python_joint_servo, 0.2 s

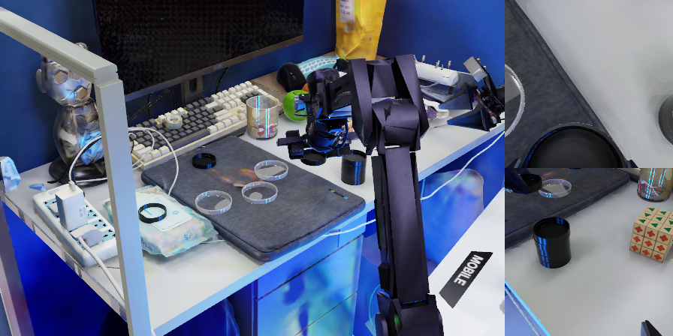R joints -54 70 31 -55 -73 -95, 225 -325 137, 75 58 -32, 60 -80 -2, 71. L joints -44 120 90 -21 -1 1, 401 -70 90, 45 -43 -78, -69 -72 0, 53. Camera -198 897 725, 53 -68 -51, -79 -62 0
right.servo_j([-0.943, 1.223, 0.536, -0.967, -1.277, -1.665])
right.gripper.move(0.071)
left.servo_j([-0.776, 2.092, 1.576, -0.359, -0.015, 0.017])
left.gripper.move(0.053)

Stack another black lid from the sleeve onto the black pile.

right.gripper.move(0.072)
left.servo_j([-0.823, 2.081, 1.566, -0.354, -0.016, 0.017])
left.gripper.move(0.041)
